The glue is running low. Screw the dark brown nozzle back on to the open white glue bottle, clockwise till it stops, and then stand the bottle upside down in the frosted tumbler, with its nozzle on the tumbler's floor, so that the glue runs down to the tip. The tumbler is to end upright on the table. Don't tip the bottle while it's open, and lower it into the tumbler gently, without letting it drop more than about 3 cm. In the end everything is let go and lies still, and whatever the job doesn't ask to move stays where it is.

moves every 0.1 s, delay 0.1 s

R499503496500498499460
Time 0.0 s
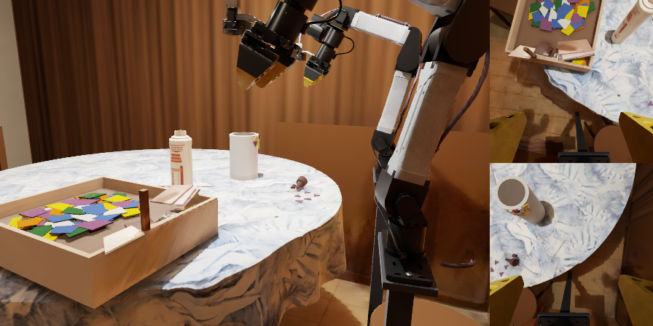C512 R555505583455588514530501595094 L501503417452587515531500595094

R498506493501497498460
R496512484502493495460
R494516478504490493467
R492520474505487491479
R492523473506486490494
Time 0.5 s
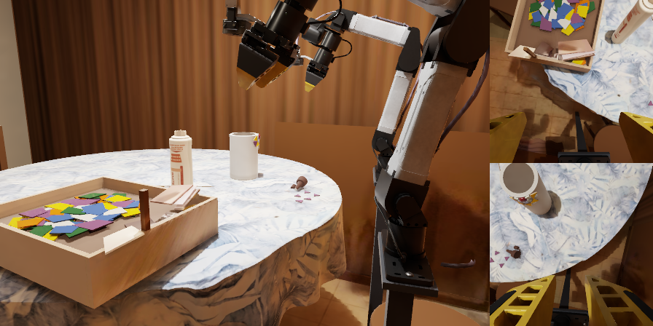C512 R553510577460591509520499598025 L501503417452587515531500595094

R493518481506490492500
R493519481506490492500
R491521478507489491500
R492518481506491493500
R491520481506490492500
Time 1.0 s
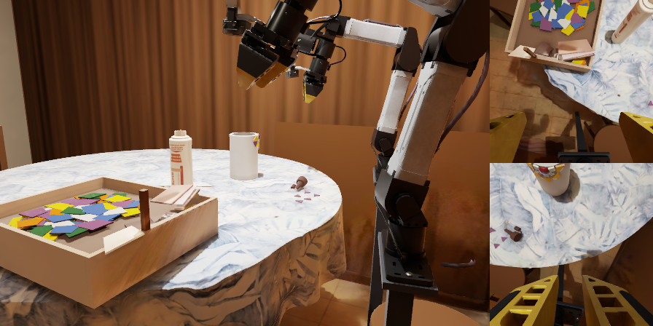C512 R551519565471596508500492600022 L501503417452587515531500595094

R491520478506489492500
R492518481505490493500
R491520480505490492500
R490521477506488492500
R491518480505490493500
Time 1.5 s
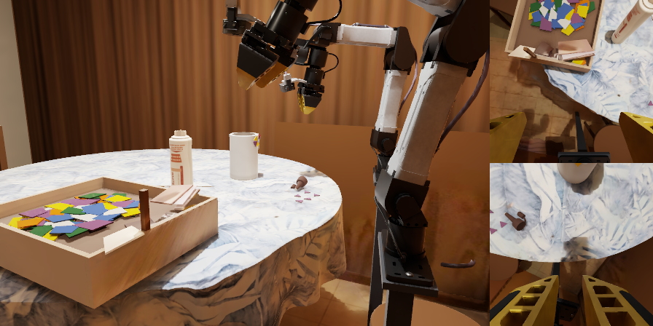C512 R548527556482598509483488598022 L501503417452587515531500595094

R491520479506489493500
R491520477506488492500
R492518479505489493500
R490519478505488493500
R489519476505486493500
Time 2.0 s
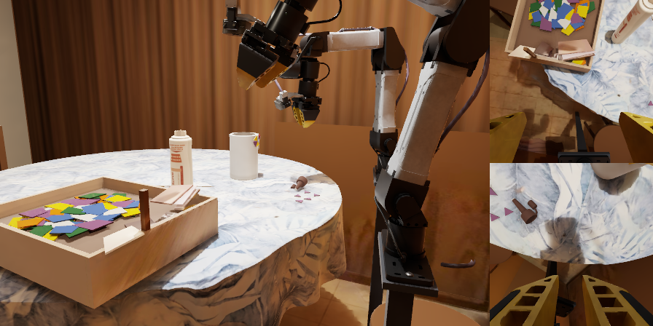C512 R546536545494599512466487593022 L501503417452587515531500595094

R489515479505488494500
R487514477504487494500
R484512474504485495500
R485509477503487497500
R487513475504486495500
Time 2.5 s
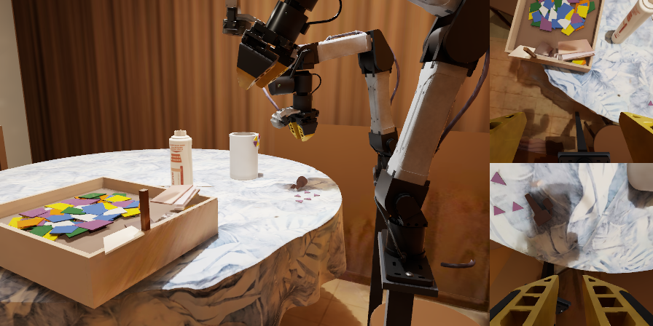C512 R543546535505598517449488585022 L501503417452587515531500595094

R485514473504484494500
R486511477503486495500
R488515478504485493500
R488516479504484493500
R488512482503486495500
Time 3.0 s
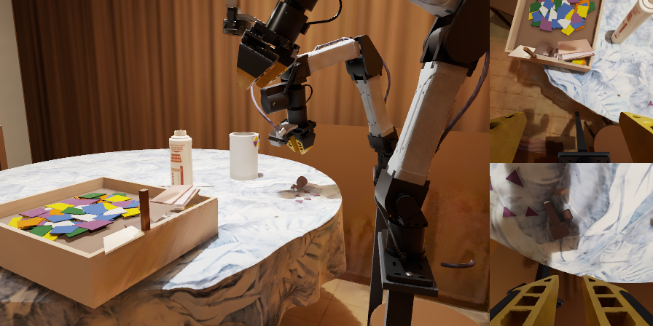C512 R541554526513596523434491575022 L501503417452587515531500595094

R490514485503486494500
R490512488502486495500
R489514487502486495500
R492509491502489497500
R492507492502490497500
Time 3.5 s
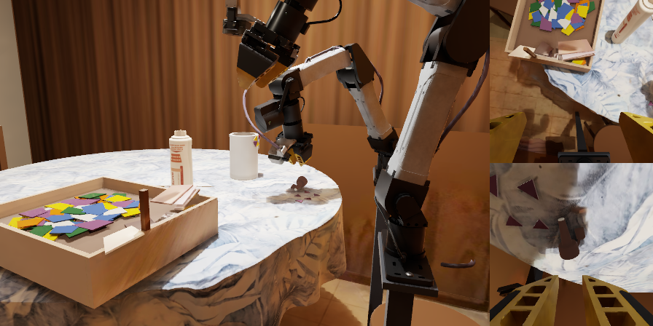C512 R539562521520593529423496564022 L501503417452587515531500595094

R491505493501491498500
R491506493501491498500
R493506493501491498500
R493505493501491498500
R493505493501492498500
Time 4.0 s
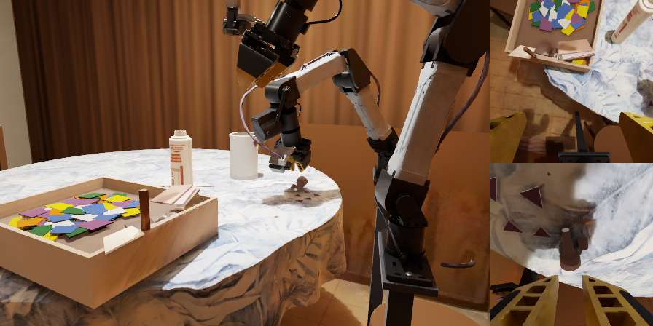C512 R538566520523592533418500558022 L501503417452587515531500595094

R493505494501492498500
R493504495501493499500
R494501495501495500500
R494499496500496501500
R494498496500496501500
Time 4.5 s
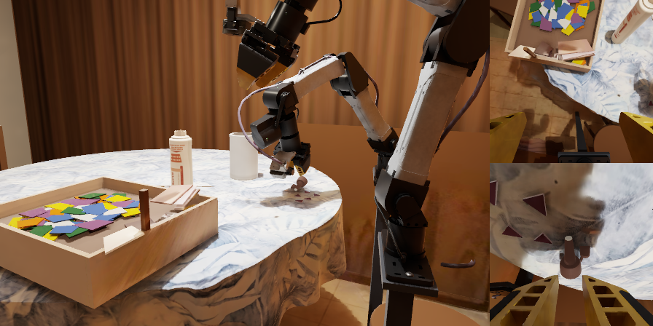C512 R538568519524591535416502554022 L501503417452587515531500595094

R494498497500497501500
R494498497500497501500
R494498497500497502500
R494498497500497502500
R494498497500497501500
R494498497500497501500
R494498496500497501500
R494498496500497501500
R494498497500497501500
R495498497500497501500
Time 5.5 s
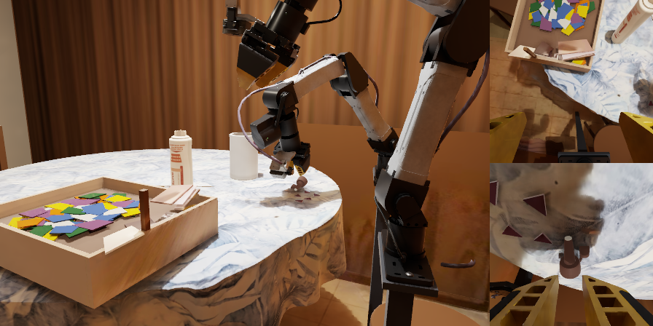C512 R538568519524590535415502553022 L501503417452587515531500595094

R495498497500497501500
R495498497
R495498497
R495498497
R496499497
R497500498
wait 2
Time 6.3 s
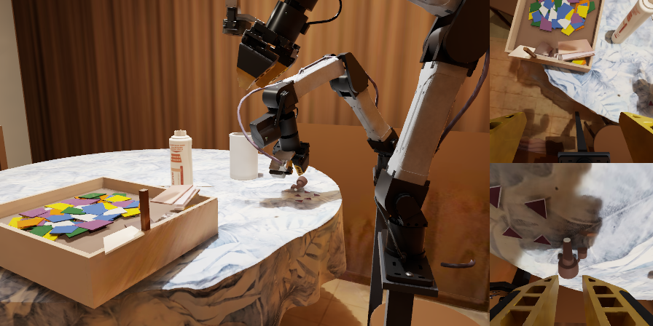C512 R537568518522591536414501551022 L501503417452587515531500595094

hold
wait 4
R501503500
R501505500
R503512500502500499500
R505518500503500498500
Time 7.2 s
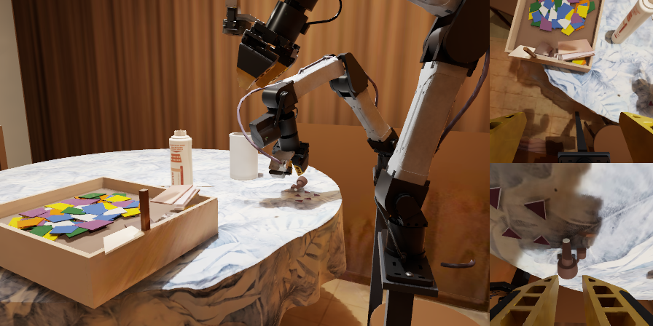C512 R537568518522591536414501551022 L501503417452587515531500595094

R506522501504501498500
R507522502503501498500
R507520504503502498500
R507515504503502498500
R507514504503502498500
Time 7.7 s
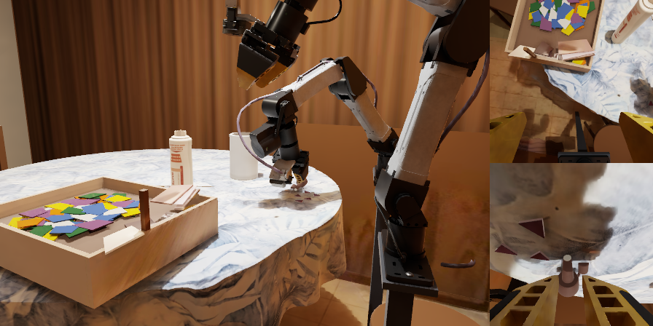C512 R537574517522590538413501549022 L501503417452587515531500595094

R506514503502502499500
R506515503
R506513504502502499500
R507512504502502499500
R507511504502502499500
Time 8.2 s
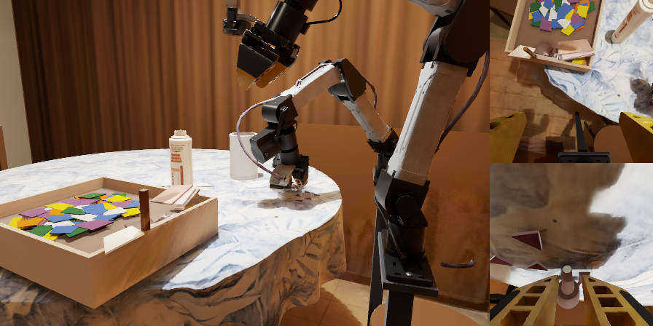C512 R537577517522590538413501549022 L501503417452587515531500595094

R507510504502502498500
R506508504502502499500
R506507503502502499500
R505506503
R505506503
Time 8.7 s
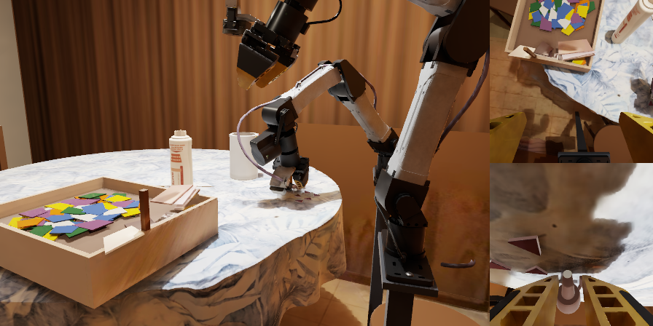C512 R537578517523589539413501549022 L501503417452587515531500595094

R505506503
R505506503
R505506503
R505505503
R504503502
R502501501
hold
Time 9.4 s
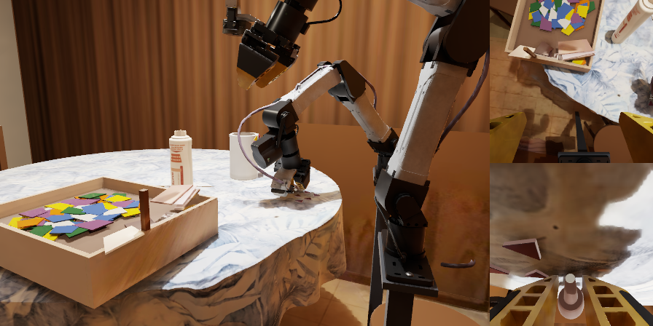C512 R538579518524589540414501550022 L501503417452587515531500595094

hold
R500500500499500500478
R500500500500500500478
R500500500500500500490
R500500500499500500490
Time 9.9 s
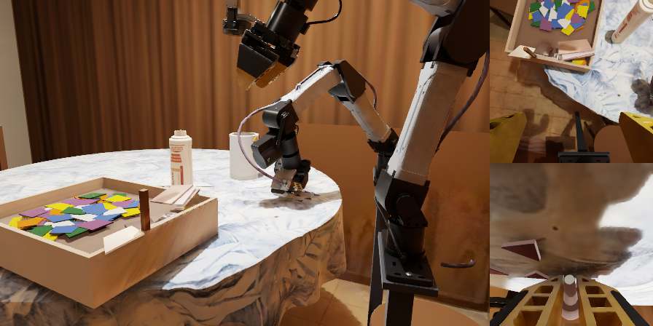C512 R538580518524588540414501551011 L501503417452587515531500595094

R500500500500500500490
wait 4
R500496500498500501490
R500492500497501502490
R499485500492501505490
R498479500488501507490
R496473499483501510490
R494468499479502512490
R494468499477502514490
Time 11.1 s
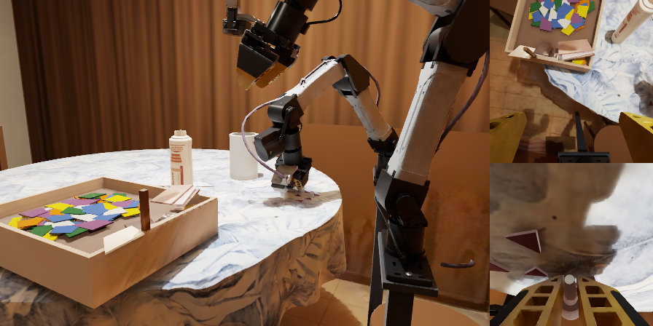C512 R538578518517593532414498551011 L501503417452587515531500595094

R494470498476501514490
R497473497476500513490
R498475498476499512490
R497475497476499512490
R497474496475499513490
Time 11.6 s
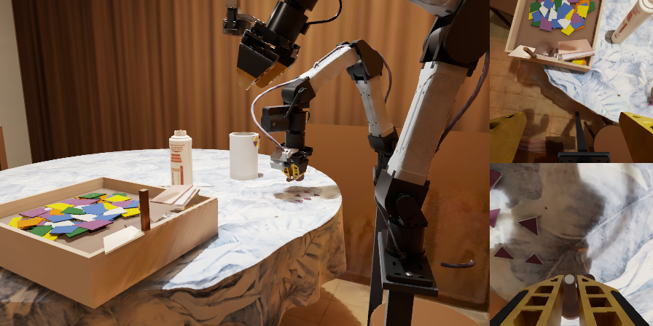C512 R535571519497600506417494555011 L501503417452587515531500595094

R497476496475499513490
R498477496475498513490
R498480495475498513490
R498483494475498514490
R499485494475497514490
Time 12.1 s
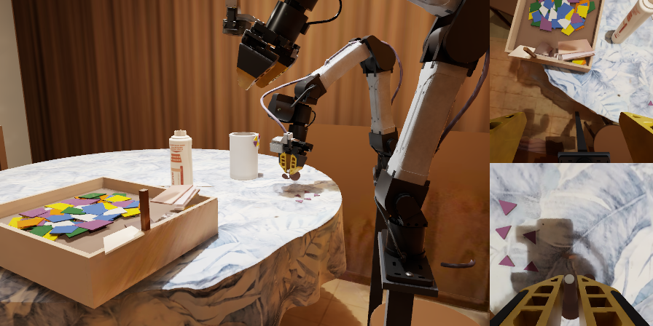C512 R532568519477595479420494559011 L501503417452587515531500595094

R499485495475497514490
R499486495475497514490
R499485494475497514490
R501485493475497513490
R501485494475497513490
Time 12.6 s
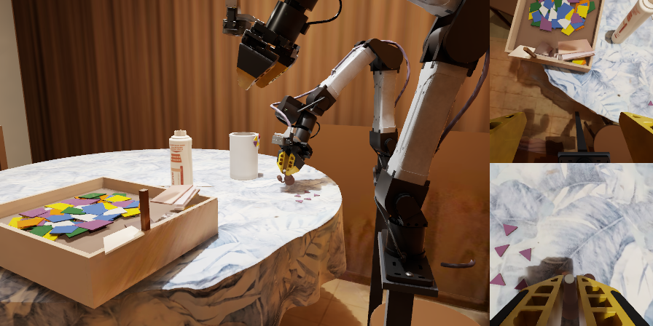C512 R529568519458579455422494562011 L501503417452587515531500595094

R501485494475497513490
R502485495475497513490
R503487495474497511490
R504492495475497509490
R506500496476497506490
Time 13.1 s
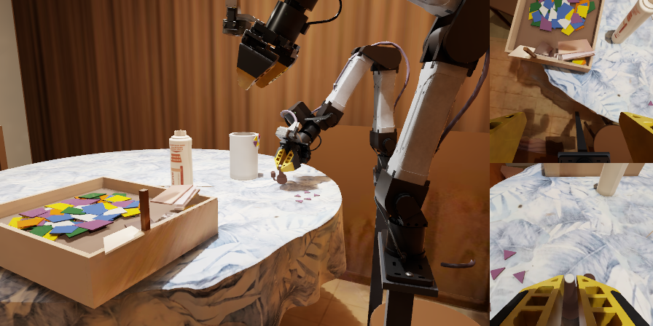C512 R525565519440550437424491565011 L501503417452587515531500595094

R507502496477497505490
R507506497480497502490
R508509498483497499490
R507507499488497497490
R506506499491497497490
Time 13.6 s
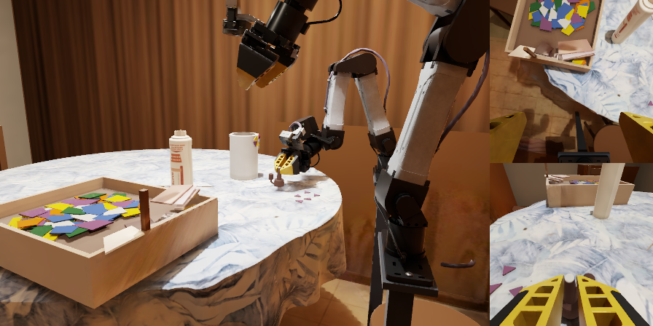C512 R524567518435526428425496566011 L501503417452587515531500595094

R504503500494497499490
R504504500495498500490
R503503501496498500490
R503503501496498500490
R503500501497498500490
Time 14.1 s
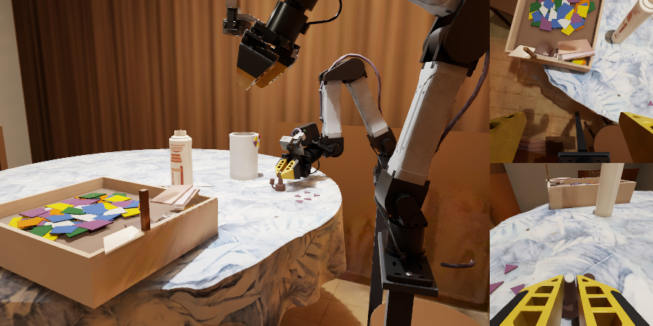C512 R525569518436521427425500566011 L501503417452587515531500595094

R503500501498498499490
R503500501
R503499501
R503499501
R503499501
R503499501
R503499501
R503499501
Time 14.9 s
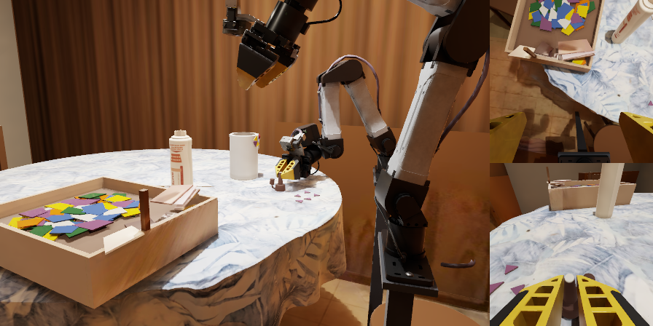C512 R525569518436520426425501566011 L501503417452587515531500595094

R502499500
hold
hold
hold
R501499500499499500534 L499502503500500501500
R501499500499499500534 L498504505501500502500
